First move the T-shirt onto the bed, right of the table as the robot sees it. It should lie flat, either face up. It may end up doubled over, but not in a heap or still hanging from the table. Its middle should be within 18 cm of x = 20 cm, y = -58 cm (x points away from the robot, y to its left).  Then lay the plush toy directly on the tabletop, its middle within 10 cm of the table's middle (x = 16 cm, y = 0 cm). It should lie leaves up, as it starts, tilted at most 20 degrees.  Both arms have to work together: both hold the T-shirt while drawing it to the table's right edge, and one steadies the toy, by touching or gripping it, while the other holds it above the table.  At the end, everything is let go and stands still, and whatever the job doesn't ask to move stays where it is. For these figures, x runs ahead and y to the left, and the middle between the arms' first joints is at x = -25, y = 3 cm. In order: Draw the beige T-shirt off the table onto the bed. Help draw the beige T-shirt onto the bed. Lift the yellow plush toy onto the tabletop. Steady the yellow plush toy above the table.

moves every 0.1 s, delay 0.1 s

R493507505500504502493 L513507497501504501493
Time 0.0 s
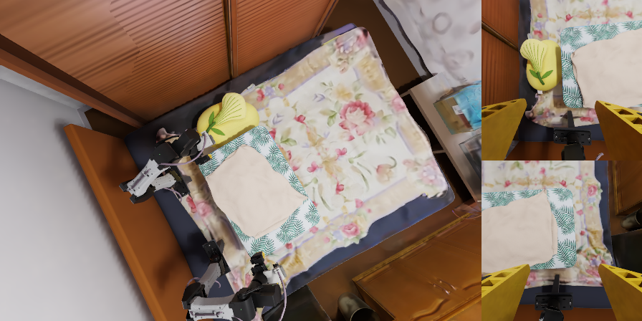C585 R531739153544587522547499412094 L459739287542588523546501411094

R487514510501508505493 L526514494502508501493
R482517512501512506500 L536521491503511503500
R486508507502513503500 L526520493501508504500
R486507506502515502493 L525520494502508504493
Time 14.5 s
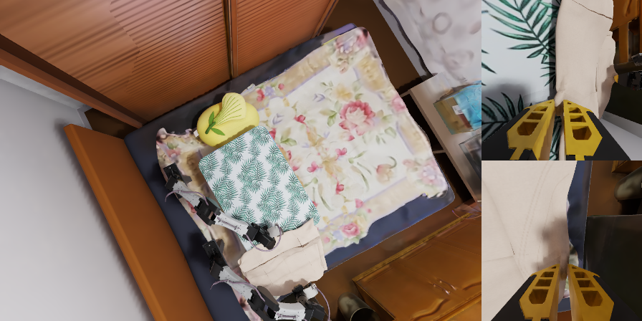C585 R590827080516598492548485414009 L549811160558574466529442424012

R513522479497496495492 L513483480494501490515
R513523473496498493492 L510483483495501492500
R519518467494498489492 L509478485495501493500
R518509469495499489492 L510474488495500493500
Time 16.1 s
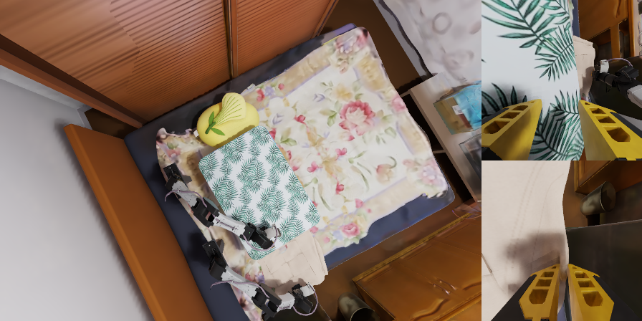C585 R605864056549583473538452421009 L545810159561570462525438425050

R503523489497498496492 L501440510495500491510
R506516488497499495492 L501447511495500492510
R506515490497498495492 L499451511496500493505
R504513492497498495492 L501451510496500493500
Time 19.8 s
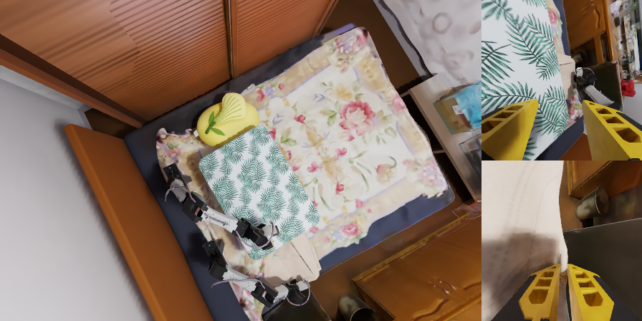C585 R607881053558575469534443426009 L541789166566563459519433429060

R500500500500501501506 L486501527505499504500
L479500539507499505500
L483492532505499503500
R501498499500500500513 L484485531505500501508
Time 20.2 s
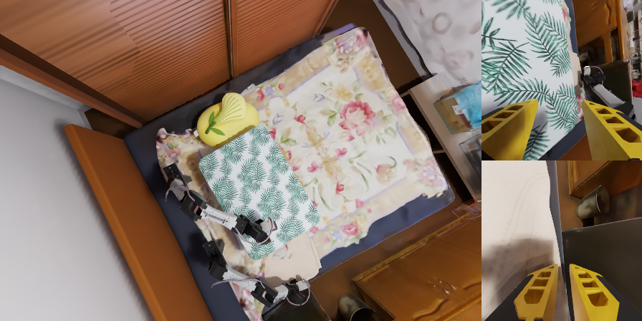C585 R606882053557576469535443425014 L538792173562569463524438425060

R501498499500500500513 L479487532506500502508
R501499501500500500507 L474492539507500504500
R500501502 L482493530505500502500
R496492505503501503506 L482493531505500502500
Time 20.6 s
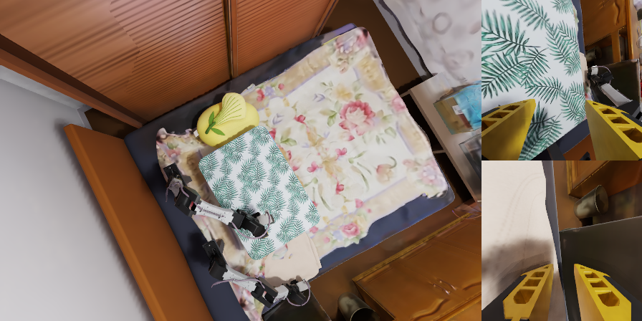C585 R607881052557575468534443426027 L533789183560573468527444422067

R493482507506502505505 L478495533506501504500
R490473510508503508500 L473495540508500505500
R496474507506503505500 L482493530505500502500
R502465504504503501500 L481493529505500501508
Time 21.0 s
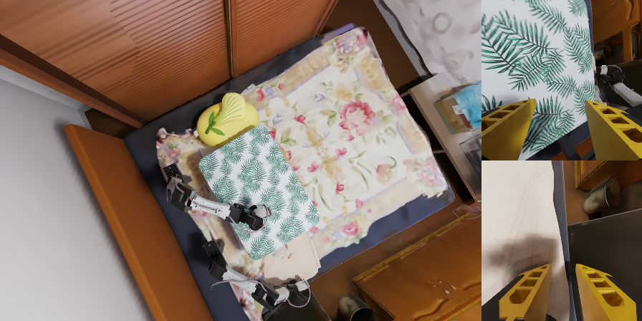C585 R602881055549583472537451421032 L528788194556578473530450419067

R505456502503503501500 L477496533507501503508
R506446502504504501500 L473498541508500505500
R514446496501503497500 L481496531506500503500
R516443496500503496506 L481496530506500502500
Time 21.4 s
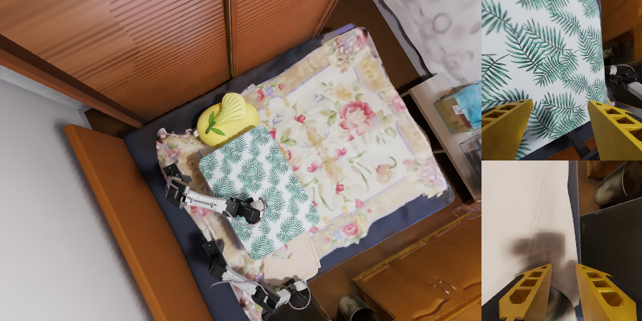C585 R596878058540589477538462416032 L523787204553582478532456416075

R511445500501502497506 L477498532507500503500
R507445504502502499500 L473500540508499504500
R510451502500501497500 L480498531506499502500
R512448504500501495500 L480498531506499502508
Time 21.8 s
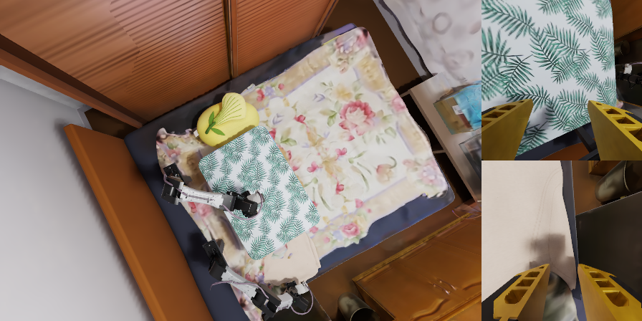C585 R595870059535591480537467413037 L517785216550585483534463414075

R509448508501501496500 L477501535507499503508
R506445511502501497500 L473502542508498504500
R511449507500500495500 L480501532507499503500
R511448509500500494500 L479501531507499502500
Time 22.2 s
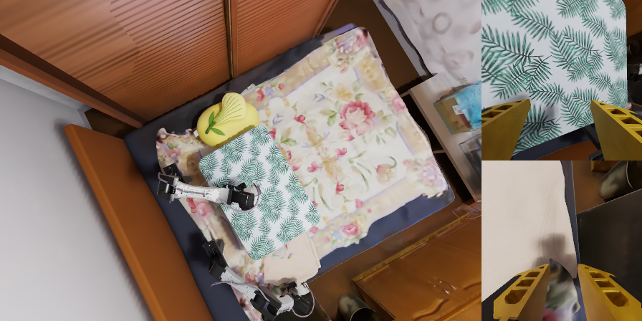C585 R593864062533593482536470412037 L512785225547587487537467413083

R507447513501499494500 L476503534507499503500
R504445517502499495500 L472503543508498504500
R508450512501499494500 L479502532507498503500
R509449513500499493500 L479503531507499502505
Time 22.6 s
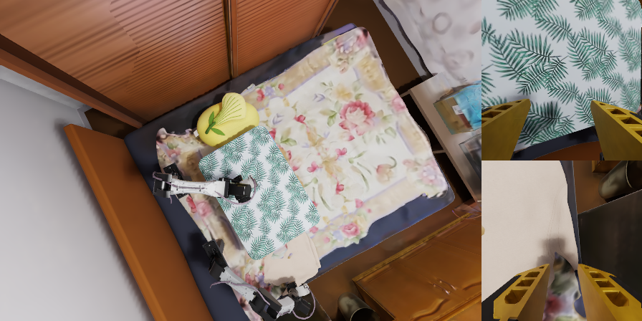C585 R591856065532593484535473411037 L507784235545589493539473412083

R505450516501499494500 L476505533507499503505
R502448520501499494500 L471506541508497504500
R507452515500498493500 L478504530506498503500
R506451515501498493500 L478504530506499503500
